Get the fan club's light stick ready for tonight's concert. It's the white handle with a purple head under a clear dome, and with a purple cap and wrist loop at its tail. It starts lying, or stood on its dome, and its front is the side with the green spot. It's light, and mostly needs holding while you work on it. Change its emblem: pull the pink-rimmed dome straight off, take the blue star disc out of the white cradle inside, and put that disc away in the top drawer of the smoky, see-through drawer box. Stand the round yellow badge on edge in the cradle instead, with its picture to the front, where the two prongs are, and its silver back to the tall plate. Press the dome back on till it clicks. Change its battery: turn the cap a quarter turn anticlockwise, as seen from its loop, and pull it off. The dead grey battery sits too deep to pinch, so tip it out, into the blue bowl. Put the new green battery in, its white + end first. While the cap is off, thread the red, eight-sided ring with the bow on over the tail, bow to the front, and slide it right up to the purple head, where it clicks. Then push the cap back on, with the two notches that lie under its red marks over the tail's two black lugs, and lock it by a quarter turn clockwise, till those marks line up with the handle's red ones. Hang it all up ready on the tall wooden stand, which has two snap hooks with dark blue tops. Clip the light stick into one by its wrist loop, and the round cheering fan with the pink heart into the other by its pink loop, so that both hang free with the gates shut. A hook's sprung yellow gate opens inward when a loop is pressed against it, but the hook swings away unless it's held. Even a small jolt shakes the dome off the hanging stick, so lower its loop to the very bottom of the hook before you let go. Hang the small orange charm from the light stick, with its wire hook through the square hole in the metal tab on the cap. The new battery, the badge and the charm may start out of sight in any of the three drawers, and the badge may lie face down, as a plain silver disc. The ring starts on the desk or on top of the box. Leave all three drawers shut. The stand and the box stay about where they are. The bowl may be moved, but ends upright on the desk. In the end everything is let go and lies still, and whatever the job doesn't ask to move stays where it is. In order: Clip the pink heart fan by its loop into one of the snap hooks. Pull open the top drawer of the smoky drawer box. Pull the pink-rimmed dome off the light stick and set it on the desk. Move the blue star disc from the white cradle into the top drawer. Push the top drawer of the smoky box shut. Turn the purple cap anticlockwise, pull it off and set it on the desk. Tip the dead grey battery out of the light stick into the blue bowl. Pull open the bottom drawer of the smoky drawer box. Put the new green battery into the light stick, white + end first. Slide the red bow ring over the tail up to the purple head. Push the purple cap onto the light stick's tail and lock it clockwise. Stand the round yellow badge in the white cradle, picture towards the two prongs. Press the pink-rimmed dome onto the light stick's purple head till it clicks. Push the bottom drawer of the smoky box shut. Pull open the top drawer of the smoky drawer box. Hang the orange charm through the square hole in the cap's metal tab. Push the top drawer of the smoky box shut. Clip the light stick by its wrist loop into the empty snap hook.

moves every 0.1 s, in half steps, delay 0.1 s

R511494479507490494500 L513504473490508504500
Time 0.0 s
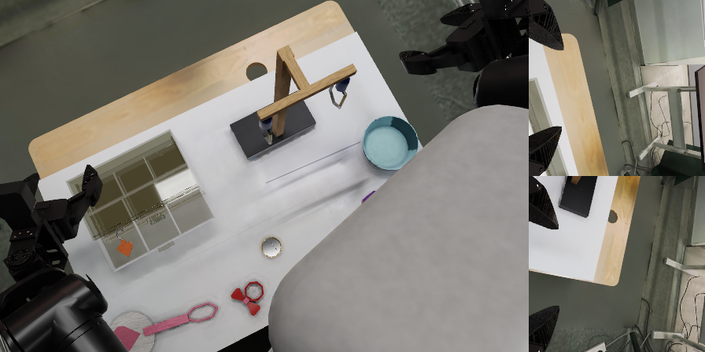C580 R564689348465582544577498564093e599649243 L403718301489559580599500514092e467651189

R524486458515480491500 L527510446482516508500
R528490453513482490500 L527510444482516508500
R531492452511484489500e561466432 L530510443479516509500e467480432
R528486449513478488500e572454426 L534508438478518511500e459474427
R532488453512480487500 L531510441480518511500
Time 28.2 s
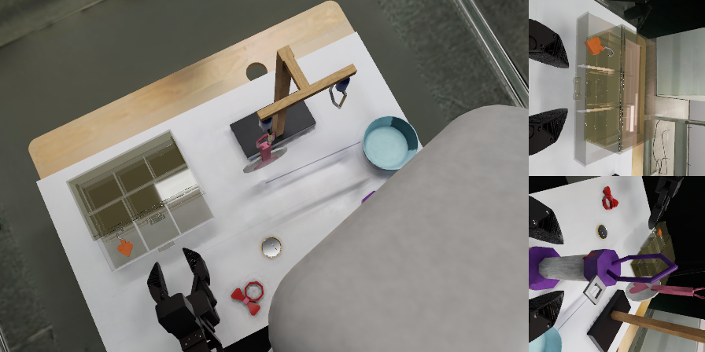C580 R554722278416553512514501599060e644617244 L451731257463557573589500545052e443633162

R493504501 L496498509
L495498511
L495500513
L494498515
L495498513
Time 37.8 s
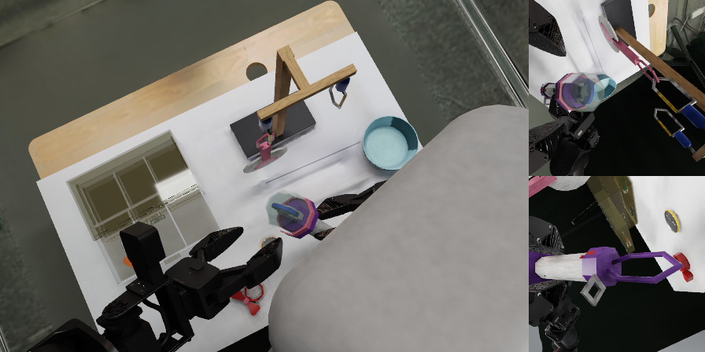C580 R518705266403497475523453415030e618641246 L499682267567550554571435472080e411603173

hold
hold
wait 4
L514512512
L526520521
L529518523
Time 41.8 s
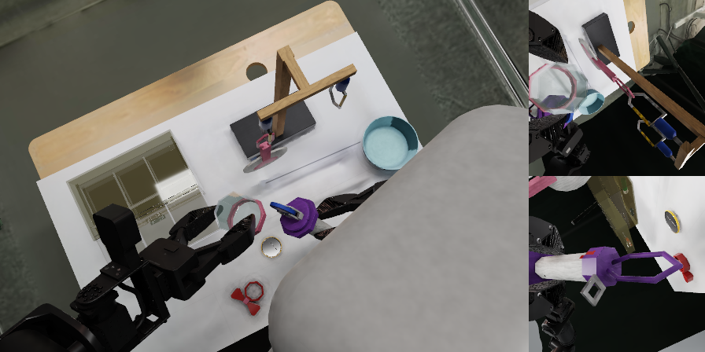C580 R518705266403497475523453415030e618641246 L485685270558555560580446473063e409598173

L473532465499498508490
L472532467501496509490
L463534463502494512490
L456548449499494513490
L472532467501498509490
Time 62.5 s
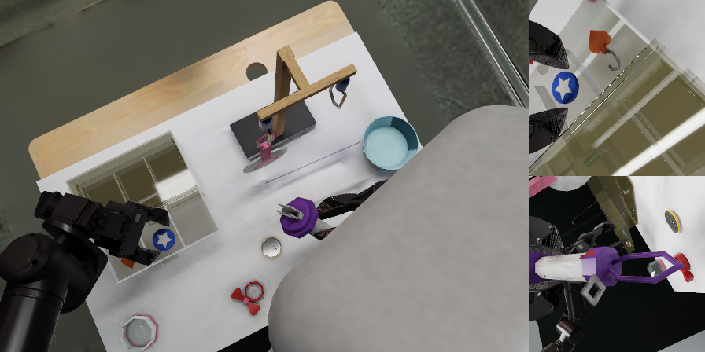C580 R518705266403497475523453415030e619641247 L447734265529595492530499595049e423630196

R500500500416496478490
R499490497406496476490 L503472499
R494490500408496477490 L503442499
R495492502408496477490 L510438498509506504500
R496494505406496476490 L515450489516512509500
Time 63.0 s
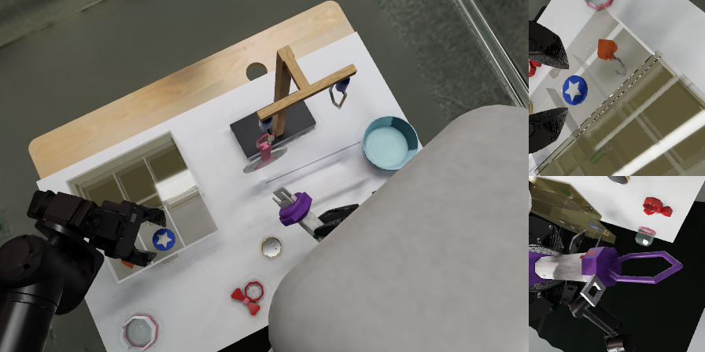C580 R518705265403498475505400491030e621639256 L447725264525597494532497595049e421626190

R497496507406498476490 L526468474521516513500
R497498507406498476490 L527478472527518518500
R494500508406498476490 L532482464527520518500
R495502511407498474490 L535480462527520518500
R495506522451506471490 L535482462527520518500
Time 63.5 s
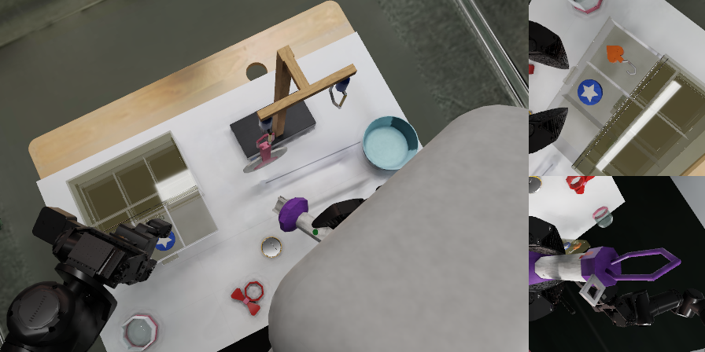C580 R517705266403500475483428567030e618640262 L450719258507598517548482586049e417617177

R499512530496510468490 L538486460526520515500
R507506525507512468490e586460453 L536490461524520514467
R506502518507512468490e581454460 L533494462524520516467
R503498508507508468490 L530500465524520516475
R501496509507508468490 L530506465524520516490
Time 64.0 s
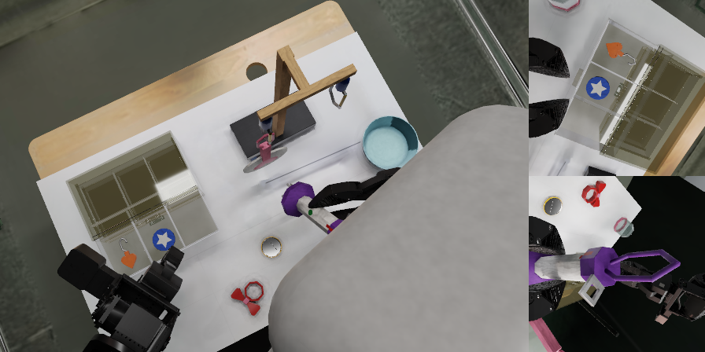C580 R518708274405528485469432567030e627635257 L454716253495592540565473571020e417611168

R500496515509508469490 L524512467519516521500
R499494517508508471490 L521520465515512528500
R499496517509510469490 L520528472514510529500
R499498517509510469490 L519534475515510528500
R497494514506508470490 L510540480515510528500
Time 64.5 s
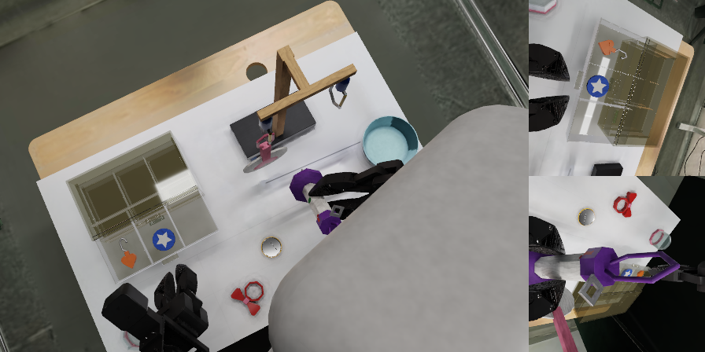C580 R519710280418557497455439565030e635628249 L456719249478579558580481556017e425617162

R496496520509510469490 L507546483514510529500
R493496521509510469490 L503546486515510532500
R492496518508510471490 L505544487515510532500
R492496520508510471490 L500540494512506524500
R489494521508510471490 L497536501509506519500
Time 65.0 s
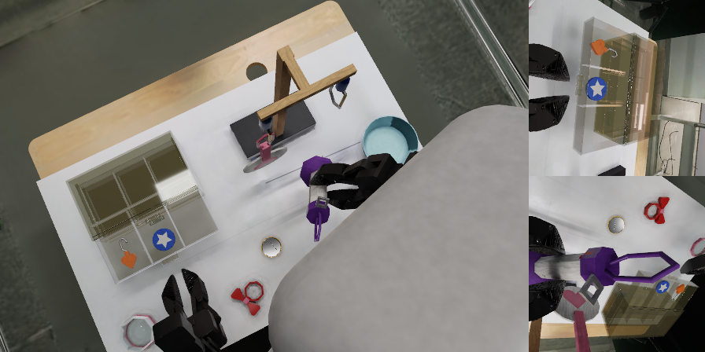C580 R521713286441580509443451566030e631631244 L456728247464561571588497547017e438628160

R489494521508510471490 L490520520506504511500
R489496521508510471490 L486512533
R488498523510508472490 L480504548
R488498523510508472490 L475500557e499508513
R488498513505506483490 L471498564e498510516
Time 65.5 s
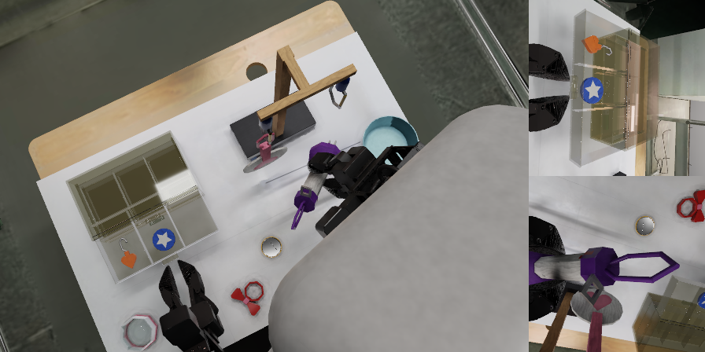C580 R521713293469593521436464568030e619640241 L451731257463557573589501545017e441633163

R487496501 L469496565
L480494548
L483494541
L487498538
L486498540
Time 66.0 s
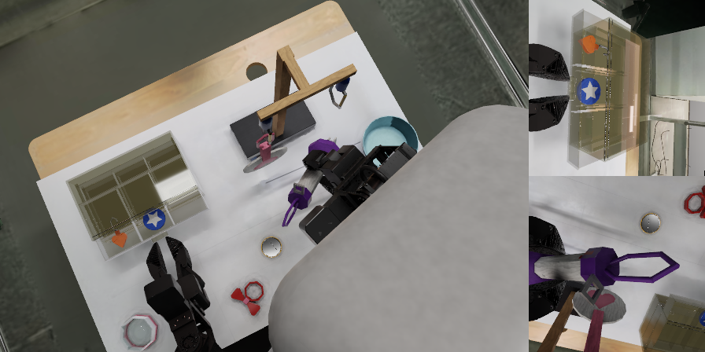C580 R520713293470593521436464568030e615643241 L446731266463557573589500545017e440634167

L488496534
L491498527
L493498523
L494498519
L497500514
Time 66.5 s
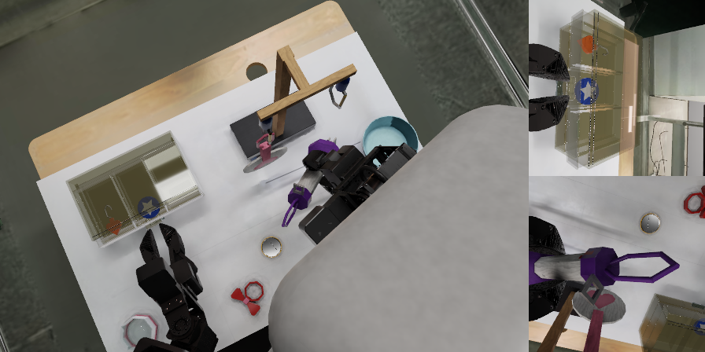C580 R520713293470593521436464568030e615643241 L443731271463557573589500545017e439635169

L499500513
L499500513
L497500514
L497500514
L497500514
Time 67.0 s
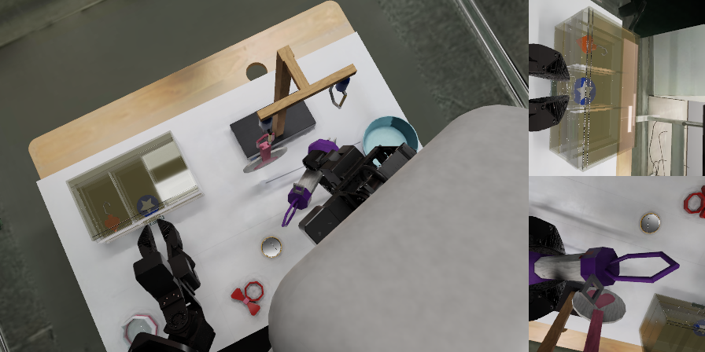C580 R520713293470593521436464568030e615643241 L442731273463557573589500545017e439635170

L500500511
L501500507
L501498507
L500498506
L500498506
L501498507
L501498507
L500498506
L500498506
L501498507
L501498507
L500498506
L500498506
L517492481500502504540
L529488456499506508540
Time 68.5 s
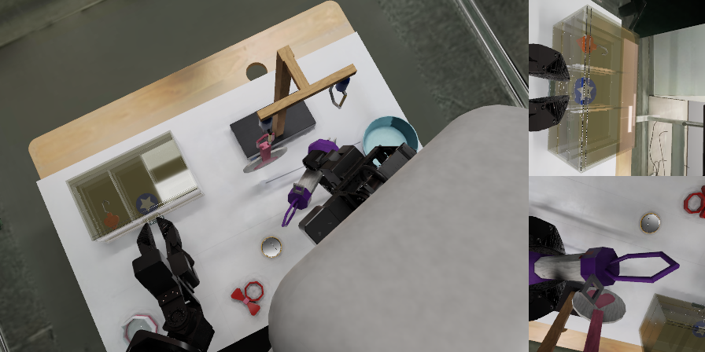C580 R520713293470593521436464568030e615643241 L443729272462555574590503544035e439635170

L532498459498504504534
L521490481497510514516
L513476499497518527507
L514470502499522530500
L514468503500522530500
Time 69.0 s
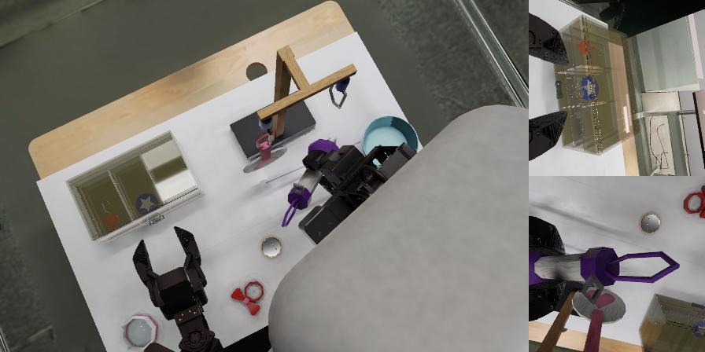C580 R520713293470593521436464568030e615643241 L447724268461548579592522532060e436632168

L512468503498522532500
L512468503498522532500
L513466505500522530500
L514468503498522532500
L512468503498522532500
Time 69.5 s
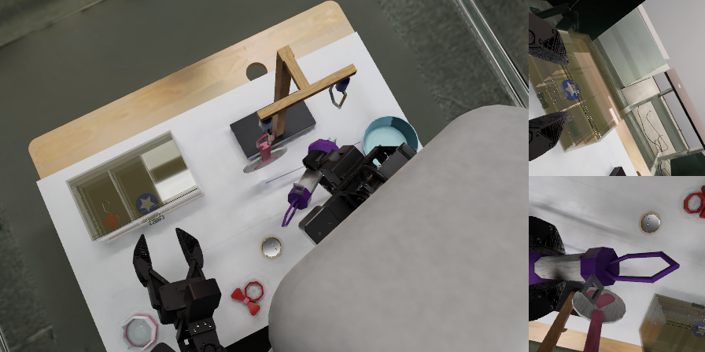C580 R520713293470593521436464568030e615643241 L449715268465538586586550513060e432629168

L513466505500522530500e490486494
L512468503500520532500e490488494
L511470500498520532500
L513468501498522532500
L514466503498522532500
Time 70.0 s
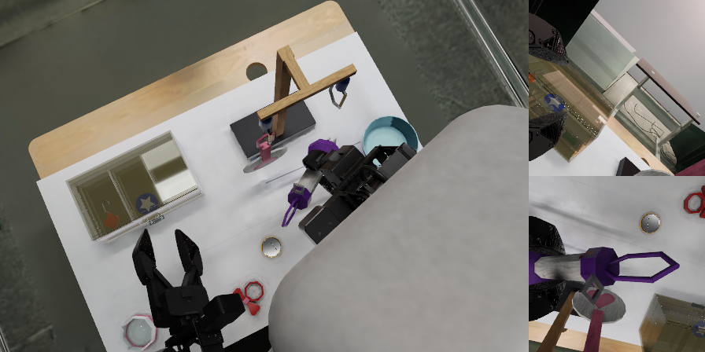C580 R520713293470593521436464568030e615643241 L451707269471530591570572499060e429626168

L516470502499520530500
L516472502499522530500
L516474502498522532500
L516474502498520532500
L521476502499520530500
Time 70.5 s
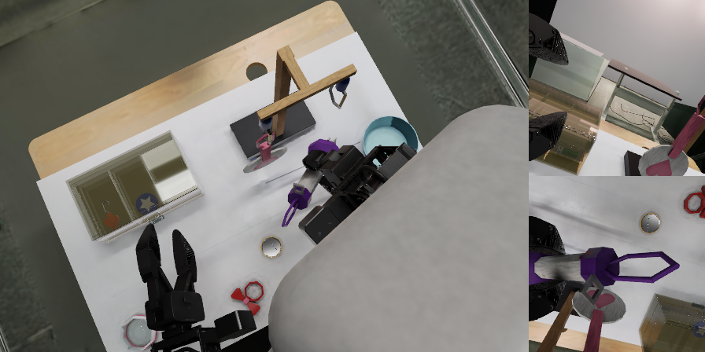C580 R520713293470593521436464568030e615643241 L455700269482523595544589486060e424622168

L520478499498522532500
L520480499498522532500
L520480499498520532500
L522482500498520532500
L522484498498522532500
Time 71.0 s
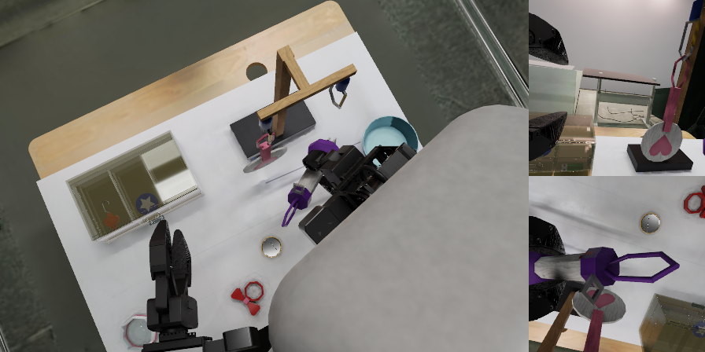C580 R520713293470593521436464568030e615643241 L460694270496521598508598480060e421619169

L524484499499522530500
L525486497499522530500e495490496
L529486497499522530500e495490496
L526490495499522530500
L529492497499524530500
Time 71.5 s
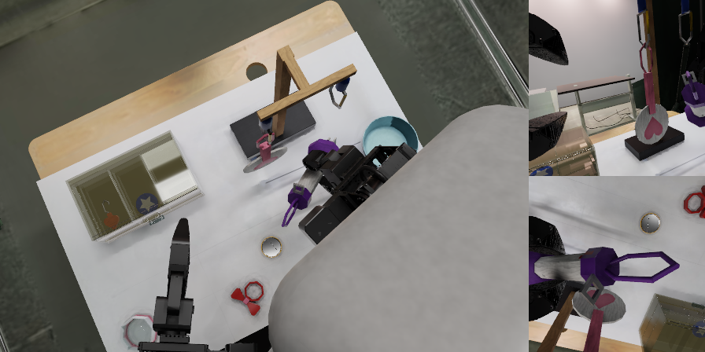C580 R520713293470593521436464568030e615643241 L468689269512522597476595481060e419616169

L529492497499522530500
L532494496499522530500
L532496496499524530500
L531500498499524530500
L533500498500522530500
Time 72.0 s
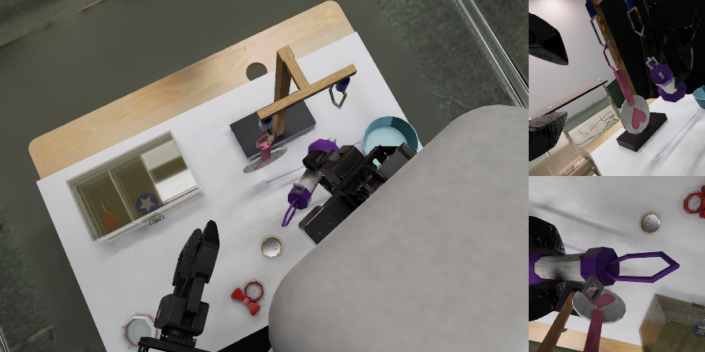C580 R520713293470593521436464568030e615643241 L477688268526528593447584490060e417613171

L538502498500522530500
L538504496499524530500
L538502498499524530500
L537498500500522530500
L539498501501522529500
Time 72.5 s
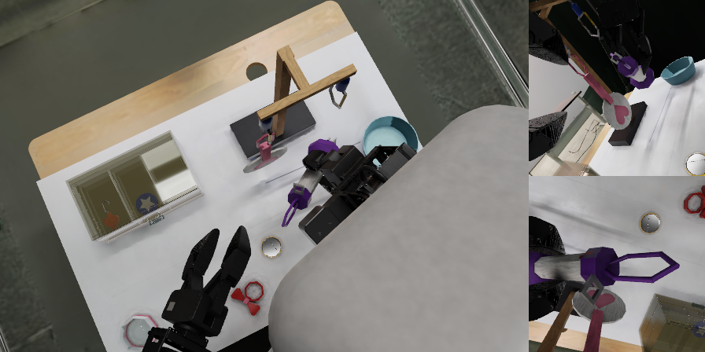C580 R520713293470593521436464568030e615643241 L486689267536537586426567502060e415611173

L540500502501524529500
L540498503500524530500
L540496503501522529500
L536492506503520525500
L531492504502518522500
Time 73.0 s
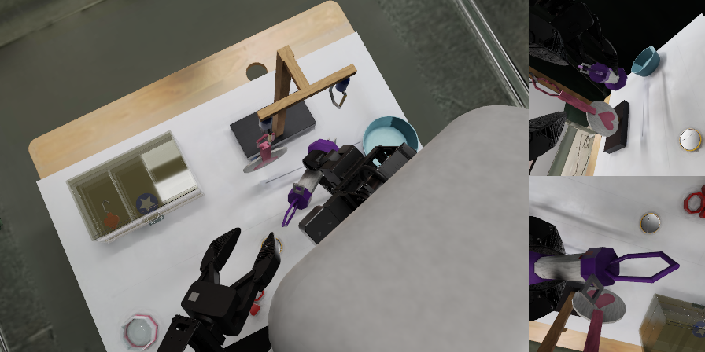C580 R520713293470593521436464568030e615643241 L497690265542549576412543521060e413610175

L526490506501514518500
L514492508501506509500
L512492507501506507500
L516496504501508509500
L519494506501508509500
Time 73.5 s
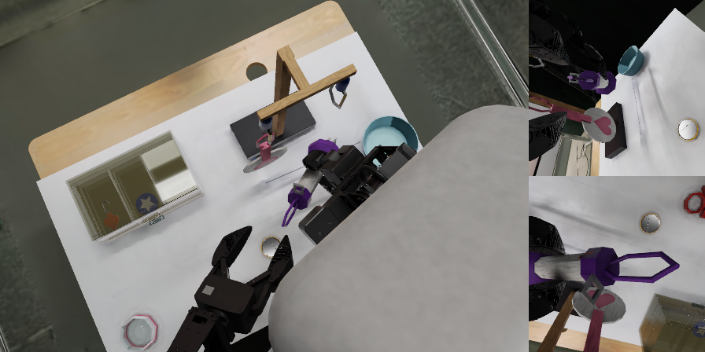C580 R520713293470593521436464568030e615643241 L501690265543554573410534528060e412610177

L519492506501508507500
L517492505503508508500
L513494505503506508500
L510494506
L507492505
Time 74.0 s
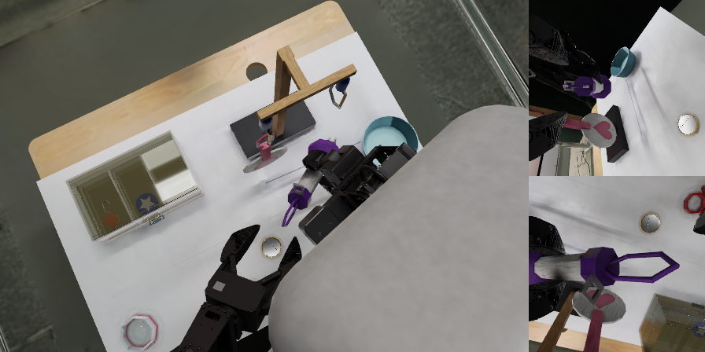C580 R520713293470593521436464568030e615643241 L504690265543556571410527534060e412611179

L505494504
L503496503
L503496503
L503496503
L503496503
L503496503
L503496503
L501498503
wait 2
L515516521
L527534539503502499500
L524530540
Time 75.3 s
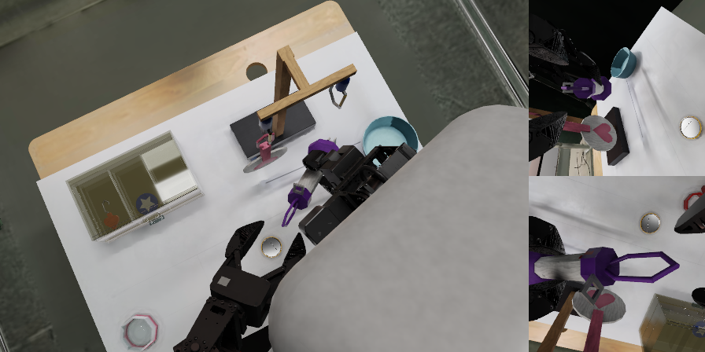C580 R520713293470593521436464568030e615643241 L507693269544555571410528534060e414615181

L519528534
L517524531
L516522528502502501500
L512518522
L510514517
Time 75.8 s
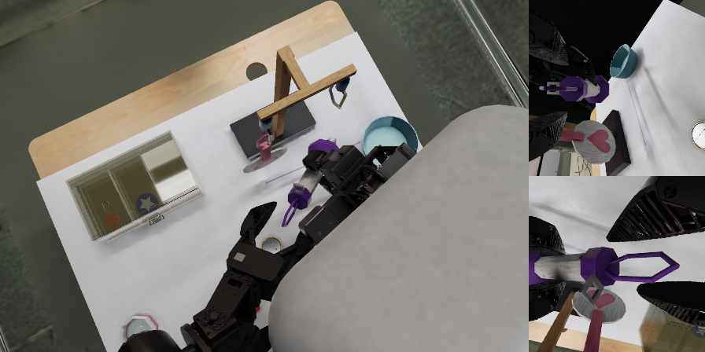C580 R520713293470593521436464568030e615643241 L511699276545554571410527536060e418623186

L508510512
L506508511
L506508511
L505508513
L505510513
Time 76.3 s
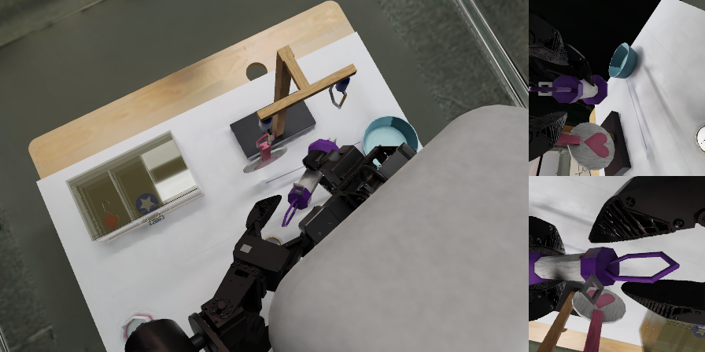C580 R520713293470593521436464568030e615643241 L513701279545554571410527536060e420626189

L504508510
L504504506503500499460
L501502503501500498460
L500504500500500500460
L501502498500500500465
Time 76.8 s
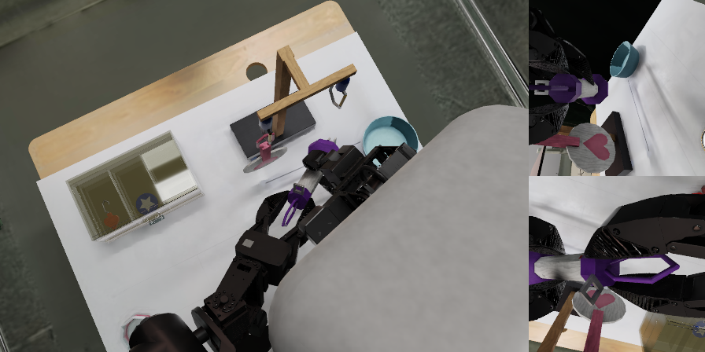C580 R520713293470593521436464568030e615643241 L514702281545553572411527536036e421628190

L499502497500500500465
L499502497500500500465
hold
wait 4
R500500500500500500540
R500500500500500500540
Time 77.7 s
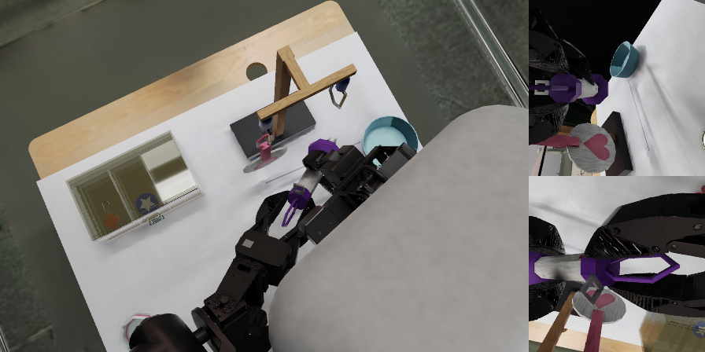C580 R520713293470593521436464568042e615643241 L514702280545553572411527536036e421628189

R500500500500500500540
R500500500500500500537
R500500500500500500523
R500500500500500500514
R500500500500500500505
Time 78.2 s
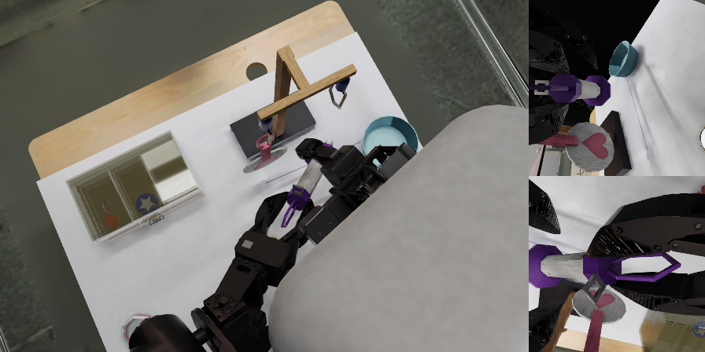C580 R520713293470593521436464568087e616642242 L513702280545554572411527536036e422628189

hold
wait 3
R505502504495496507500 L502500501484482476490
R508506508488494513500 L502500501468464452490
R519508517488496513500 L500500500465458444490
R517508516488496513500 L496502500465458444490
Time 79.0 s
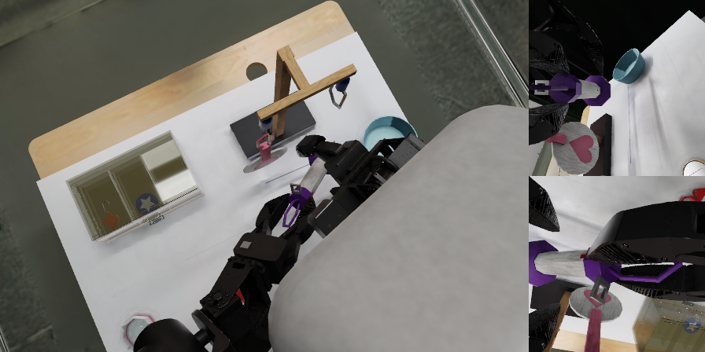C580 R520713294460591512437463568088e620640245 L514702280546554571420560505036e424629186

R518510514489494511500 L496504500466458447490
R520510515489494511500 L497502501466456447490
R520512515488496513500 L501500498465456444490
R518512518488496513500 L503498499465458442490
R519512517489496511500 L500498500466458445490
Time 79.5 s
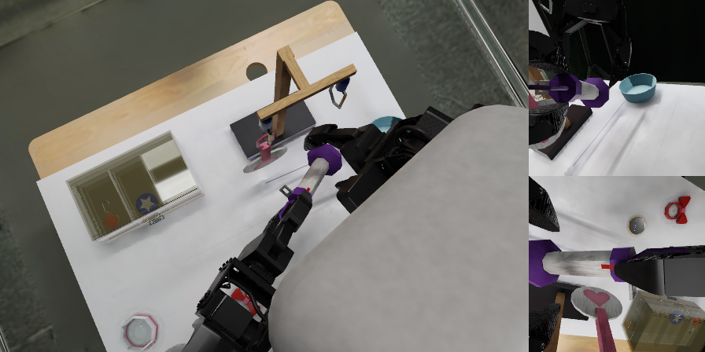C580 R523715295450586500438463569088e626636251 L514702280545554571462584461036e428631181

R518510518489496511500 L499498502466458445490
R517510516488494513500 L502498501465458444490
R517510518488494513500 L498498504465458444490e529510467
R513508516494498504500 L500494504483474469490e521508474
R511508515496500505500 L498496504485478472490
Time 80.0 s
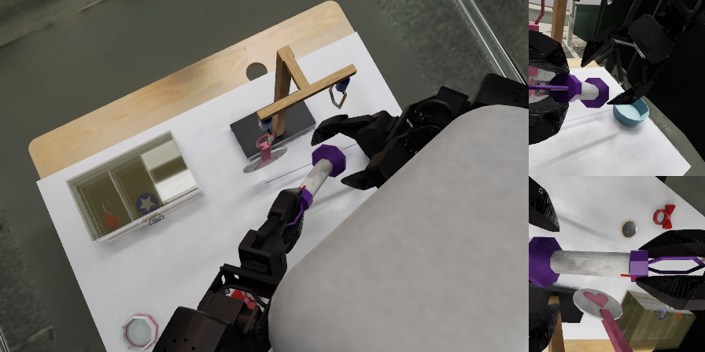C580 R525716298440580489438463570088e628634257 L514702280545554571520571433036e433633174

R508504508492496508500 L500498500478474465490
R515510511493498506500 L499498502478474465490
R512506513493498506500 L499496502480474466490
R511508509492496508500 L499498502480474466490
R513508512492496508500 L499498502480474466490
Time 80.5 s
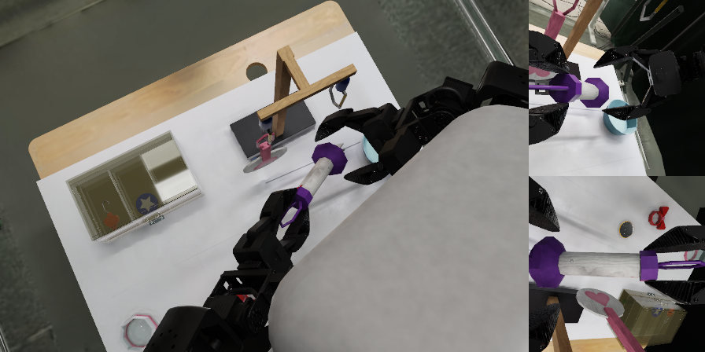C580 R526717299435574482439463570088e627634260 L514702280546554571553547430036e436634171

R510508508494498504500 L498496504486482477490
R506504507 L499496502495492491490
Le509502493
hold
hold
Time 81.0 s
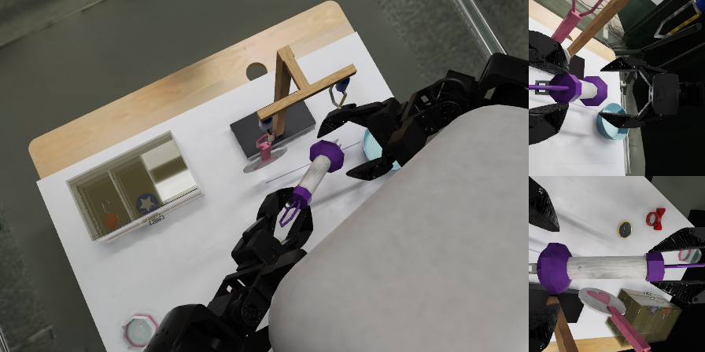C580 R527718300434572480439464570088e626634263 L514702280545554571563537432036e439634169

hold
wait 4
R498504499501500498500
R494506500502500496500
R490506498500500494500
R488504497500500494500
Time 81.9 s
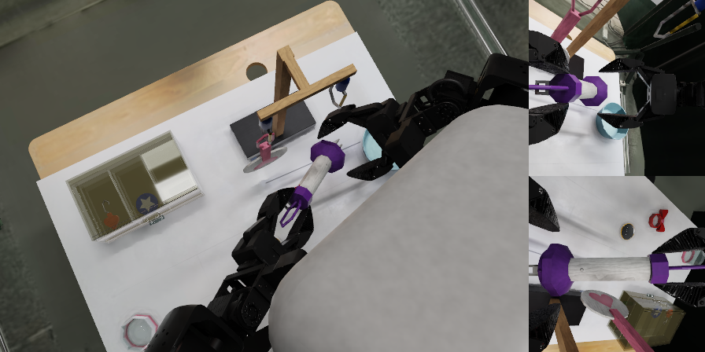C580 R527719300437575480437466570088e626634263 L514702280545554571563537432036e439635168

R492502499
R494500500502500501460
R497500501500500500460
R498498499500500500460
R498498499500500500460
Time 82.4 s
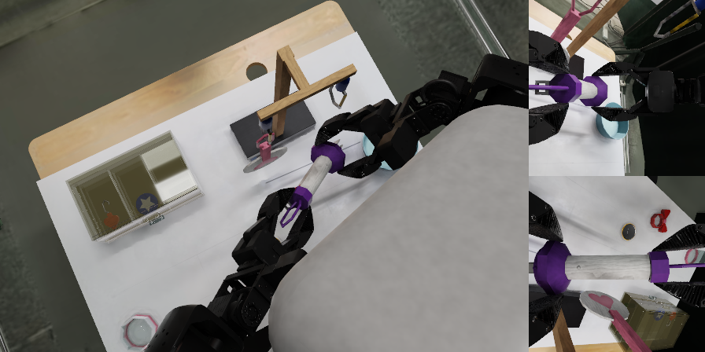C580 R526720300438576480437466570066e625635263 L514702280545554571563537432036e439635168

R496500498500500500460
R496500498499500502460
hold
hold
hold
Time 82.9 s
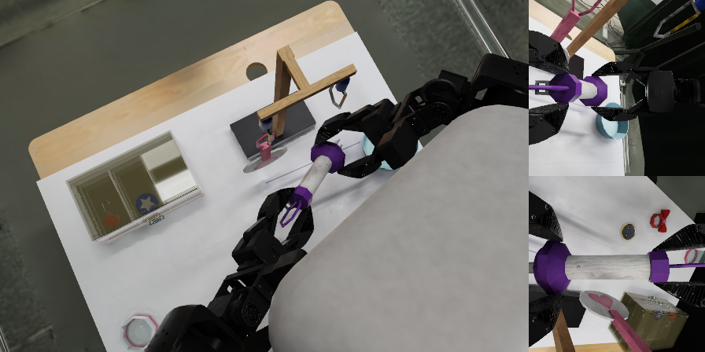C580 R526720300437575480437466570066e625635263 L514702280545554571563537432036e440635168

hold
L500500500494492489490
L500500500487484479490
L500500500485480474490
L499500502483480473490
L499498502483480473490
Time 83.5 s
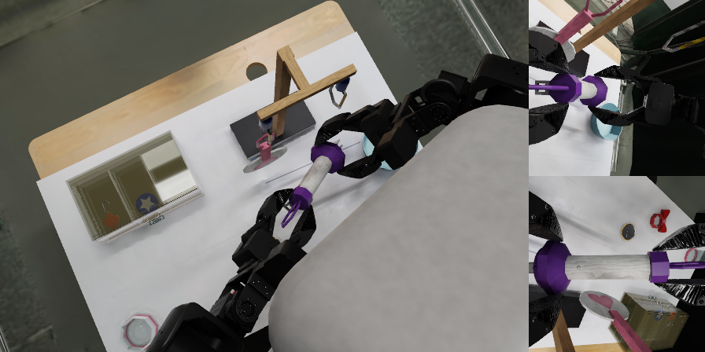C580 R526720300437575480437466570066e625635263 L514702280546554571576518438036e443635166

L500498500485480474490
L500498500485480474490
L502500501483480473490
L502500501483480473490
L503498499483480473490
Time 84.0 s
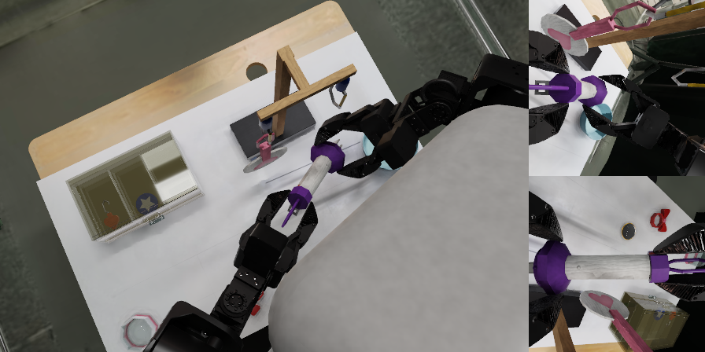C580 R526720300437575480437466570066e625635263 L514702280545554571588487454036e450636162

L503498499483480473490
L503500499485480474490
L503500499485480474490
L503498499483480473490
L503498499484480472490
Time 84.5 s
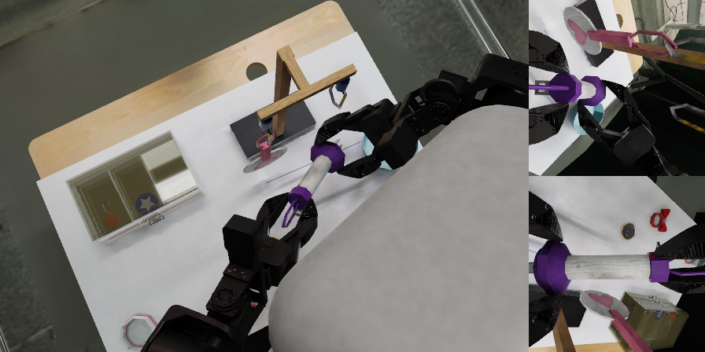C580 R526720300437575480437466570066e625635263 L514702280545554571589463472036e457637159

L503498499484480472490e547504485
L503500499483480473490e550504488
L504498500483480473490
L504498500483480473490
L504498500484480472490
